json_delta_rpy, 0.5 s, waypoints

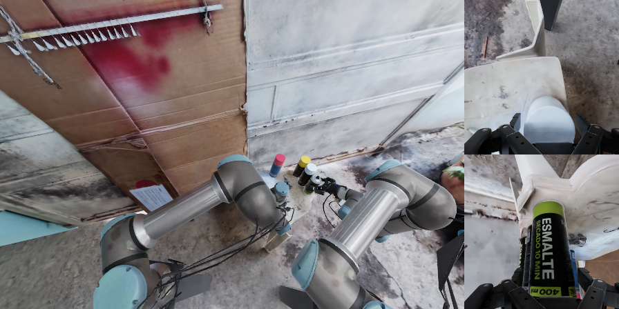R 651 -430 98, 58 64 -50, -70 70 9, 87. L 445 -159 40, -9 3 -100, -42 91 6, 88. Camera 72 -10 1213, 56 12 -82, 11 -99 -7

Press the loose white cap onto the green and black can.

{"right": {"position": {"x": -2.1, "y": 2.0, "z": -21.0}, "rotation": {"roll": 0.2, "pitch": 0.1, "yaw": 0.0}}, "left": {"position": {"x": -0.2, "y": 0.3, "z": -0.1}}}
